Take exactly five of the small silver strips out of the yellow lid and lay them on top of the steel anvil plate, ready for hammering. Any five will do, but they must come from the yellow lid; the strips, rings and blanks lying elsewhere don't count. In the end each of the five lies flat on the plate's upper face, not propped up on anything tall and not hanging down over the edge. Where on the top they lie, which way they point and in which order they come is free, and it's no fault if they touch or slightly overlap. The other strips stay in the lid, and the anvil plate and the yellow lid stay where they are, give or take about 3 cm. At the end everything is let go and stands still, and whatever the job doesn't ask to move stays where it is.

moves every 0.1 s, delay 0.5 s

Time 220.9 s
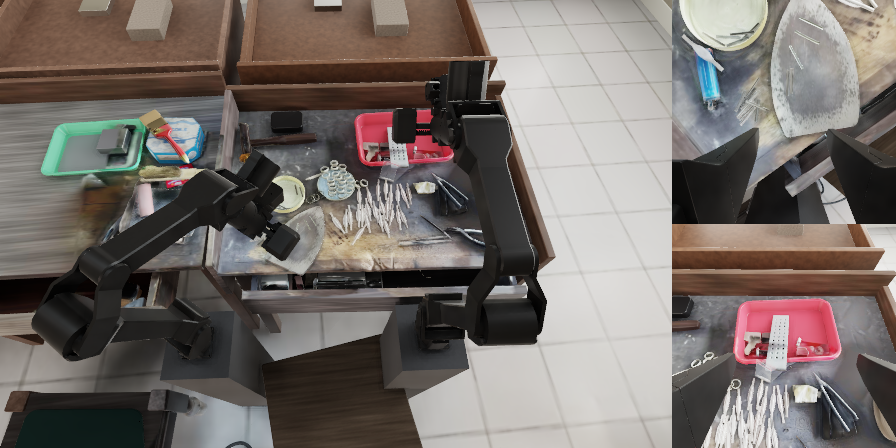C561 R551642389498565576600500503087 L466683347516596521580500440050

done
